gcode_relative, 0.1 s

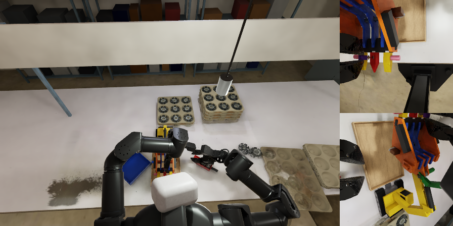R 416 -156 237, 39 60 -70, 92 -34 22, 24. L 332 27 276, -36 26 -89, -92 3 38, 9. Camera -57 16 1258, 64 -3 -77, -5 -100 0

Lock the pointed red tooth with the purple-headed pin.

T1 G91 G1 X0.0 Y0.0 Z0.0 A0.0 B0.0 C0.0 S24.2
T2 G91 G1 X-0.5 Y0.3 Z-1.2 A0.1 B-0.1 C0.0 S0.0
